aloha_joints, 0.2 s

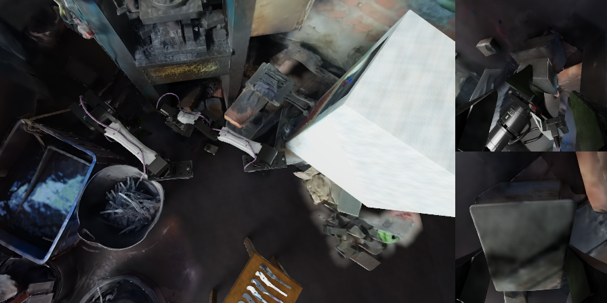R joints 54 190 148 -24 5 -2, 345 221 158, 31 27 -91, 80 -59 9, 78. L joints 41 147 81 -40 8 -77, 278 397 278, -12 -29 -95, 85 46 -25, 86. Camera -92 -2 1323, 18 -6 -98, -10 -99 4
[0.724, 2.566, 1.405, -0.695, 0.137, -1.350, 0.99, 0.944, 3.321, 2.583, -0.420, 0.087, -0.030, 0.90]

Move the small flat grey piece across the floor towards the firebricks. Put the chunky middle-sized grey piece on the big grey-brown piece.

[0.724, 2.566, 1.405, -0.695, 0.137, -1.350, 1.00, 0.943, 3.348, 2.552, -0.411, 0.071, -0.025, 0.44]
